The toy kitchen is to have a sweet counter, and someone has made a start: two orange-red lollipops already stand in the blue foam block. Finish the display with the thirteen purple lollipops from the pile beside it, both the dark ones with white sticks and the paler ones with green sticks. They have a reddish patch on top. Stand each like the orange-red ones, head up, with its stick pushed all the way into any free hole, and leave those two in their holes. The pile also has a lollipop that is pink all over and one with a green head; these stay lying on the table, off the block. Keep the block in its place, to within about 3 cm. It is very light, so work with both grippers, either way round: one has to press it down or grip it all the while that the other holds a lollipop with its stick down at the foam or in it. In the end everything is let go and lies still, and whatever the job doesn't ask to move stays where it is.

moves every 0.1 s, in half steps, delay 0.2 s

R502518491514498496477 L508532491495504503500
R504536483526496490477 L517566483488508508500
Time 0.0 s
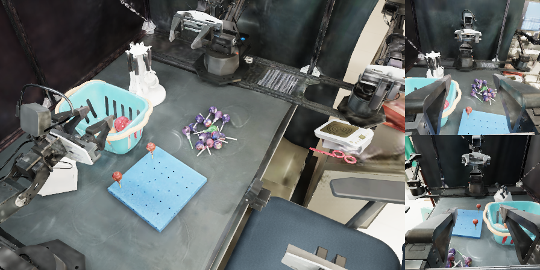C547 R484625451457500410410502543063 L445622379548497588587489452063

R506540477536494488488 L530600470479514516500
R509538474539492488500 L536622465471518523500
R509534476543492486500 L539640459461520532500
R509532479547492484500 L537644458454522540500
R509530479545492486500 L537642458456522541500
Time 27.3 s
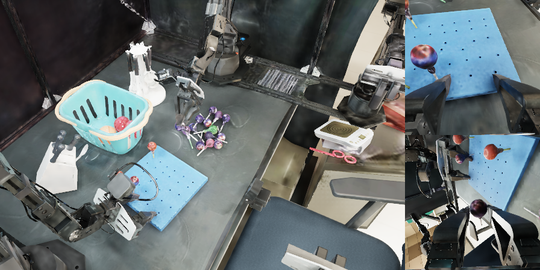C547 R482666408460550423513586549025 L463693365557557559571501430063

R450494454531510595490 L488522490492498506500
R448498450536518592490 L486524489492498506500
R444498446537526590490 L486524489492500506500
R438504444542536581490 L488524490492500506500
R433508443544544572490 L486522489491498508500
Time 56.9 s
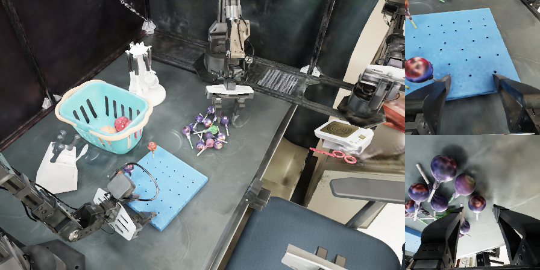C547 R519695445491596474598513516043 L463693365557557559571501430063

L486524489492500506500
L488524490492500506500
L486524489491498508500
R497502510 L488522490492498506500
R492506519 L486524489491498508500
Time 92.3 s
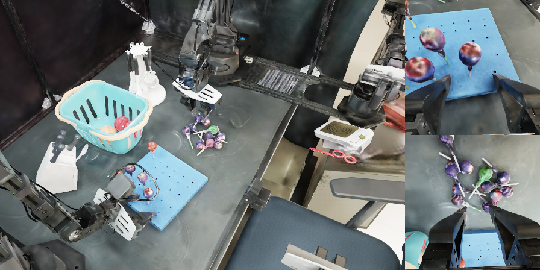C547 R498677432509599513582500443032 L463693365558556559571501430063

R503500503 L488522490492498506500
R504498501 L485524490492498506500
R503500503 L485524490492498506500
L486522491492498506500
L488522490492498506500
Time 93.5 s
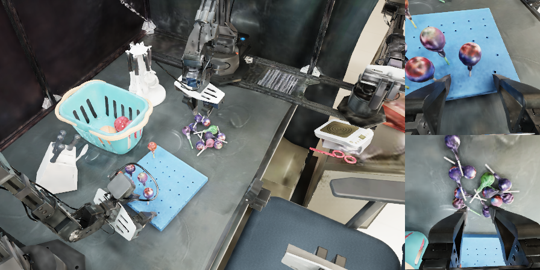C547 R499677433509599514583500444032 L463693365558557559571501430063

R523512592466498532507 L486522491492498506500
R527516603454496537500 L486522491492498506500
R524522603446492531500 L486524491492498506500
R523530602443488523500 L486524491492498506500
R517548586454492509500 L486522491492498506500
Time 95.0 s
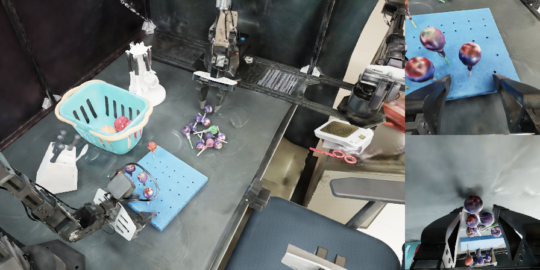C547 R505694458486592463586492449043 L463693365558556559571501430063

R500512513 L486520491492498506500
R498510512 L486520491492498506500
R498506506 L486522489491498508500
L485522490491498508500
L488522490492498506500
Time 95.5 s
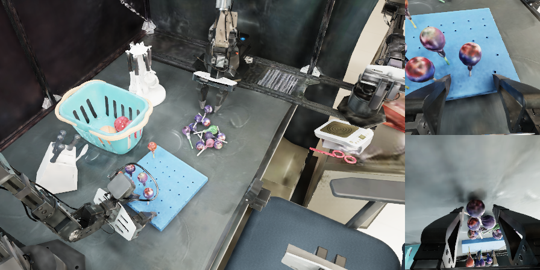C547 R505696459486592464585492448043 L463693365558557559571501429063

L486522491492498506500
L486522491492498506500
R500500500500502500460 L485524490492498506500
R500500500500502500460 L485524490492498506500
R502500501500500500472 L485522490492498506500
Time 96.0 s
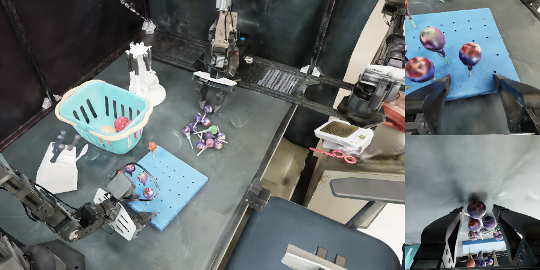C547 R505696459486592464585492448029 L463693365558557559571501430063

R502500501500500500475 L488522490492498506500
R500500500500500500475 L486522489491498508500
R500500500501500498475 L486520491492498506500
R503466503498502496490 L486522489491498508500
R503428500494506495490 L486522491492498506500
R492400460478536482490 L488522490492498506500
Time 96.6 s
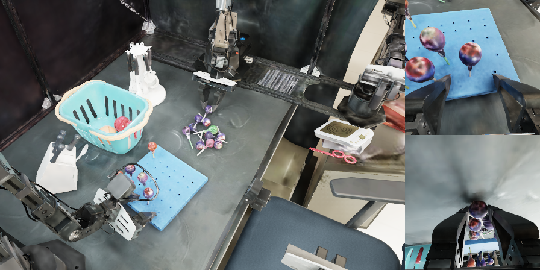C547 R505695460487593465585492448026 L463693365558557559571501430063

R484392419464562471490 L486524491492498506500
R475410392454576462490 L488524490492498506500
R471428381449578458490 L485522490491498508500
R470446382447576454490 L486522489491498508500
R472456386445572450490 L485522490491498508500
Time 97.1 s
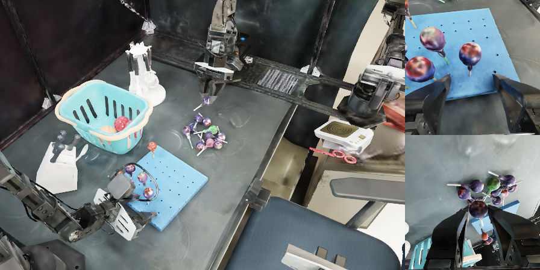C547 R502678446488585449551462423026 L463693365558556559571501430063

R474462396442570447490 L485522490491498508500
R472462399439570445490 L488522490492498506500
R472464402439568445490 L486524491492498506500
R471464403436568445490 L486524491492498506500
R473464403436566445490 L488522490492498506500
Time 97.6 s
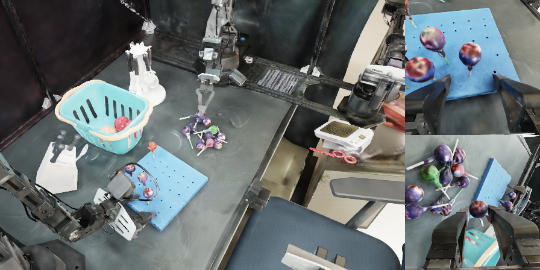C547 R497673426485566426484425436026 L463693365558557559571501430063

R476466403436564445490 L485522490491498508500
R475466402435564444490 L486520491491498508500
R473464400434562445490 L485522490491498508500
R471464396430560443490 L485522490492498506500
R471464396429558442490 L485524490492498506500
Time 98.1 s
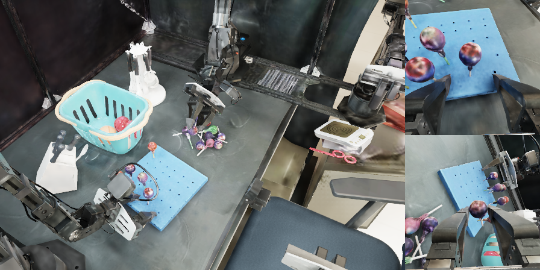C547 R491671407467540415431428493026 L463693365557557559571501430063

R470464392426554442490 L485524490492498506500
R466464390426550442490 L488524490492498506500
R463468381426546445490 L485524490491498508500
R459468373424544448490 L486522491491498508500
R460474382433540458490 L485522490491498508500
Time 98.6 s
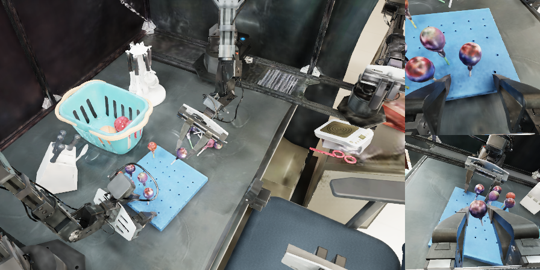C547 R483670384444519419417479552026 L463693365558556559571501430063

R463478394444534467490 L486522489491498508500
R468480416462524480490 L486522491492498506500
R471482435475516490490 L486522489492498506500
R481472461484508497490 L485524490492498506500
R488464480487504500490 L486524491492498506500
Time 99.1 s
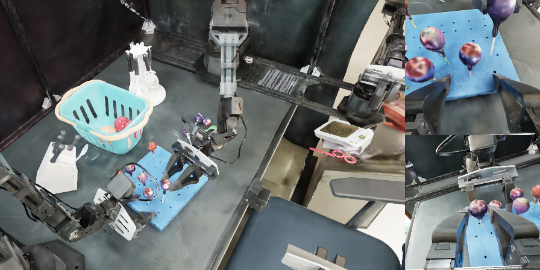C547 R476675364429510430432517571026 L463693365558557559571501430063

R492456491489502501490 L485524490491498508500
R494456492490502502490 L486522489491498508500
R494472492490500502490 L486522489491498508500
R495488491490500502490 L485522490491498508500
R497498495493500502490 L485522490492498506500
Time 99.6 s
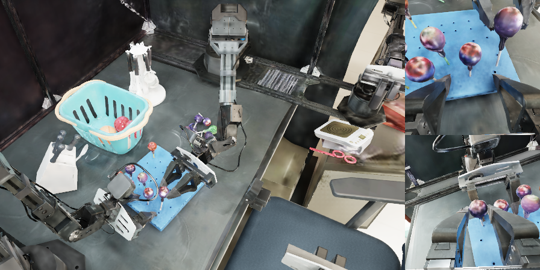C547 R475676362429509430433519571026 L463693365558557559571501430063

R497494495493502502490 L486524489492498506500
R498480493493500502490 L485524490492498506500
R499480494 L485524490491498508500
R499480494 L485522490491498508500
R501476493 L486522489491498508500
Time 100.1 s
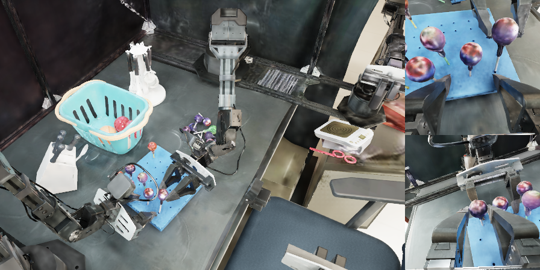C547 R474678362428507431433519571026 L463693365558556559571501430063

R498480496 L486524489491498508500
R498480496 L486522491492498506500
R500482497 L486524489491500508500
R497482497 L485524490491498508500
R497482497 L488522490492498506500
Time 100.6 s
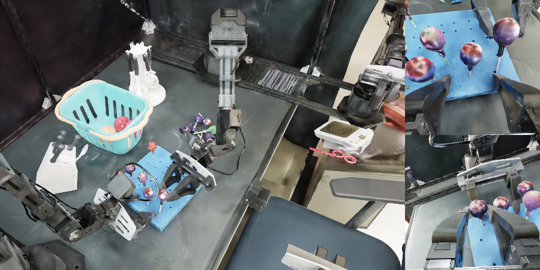C547 R474678362429507430432519571026 L463693365558557559571501430063

R498484499 L486522489492498506500
R501486498 L486522489491498508500
R500492500 L488520490492498506500
R500496500 L486520491492498506500
R503496500 L486522489492498506500
L485522490492498506500
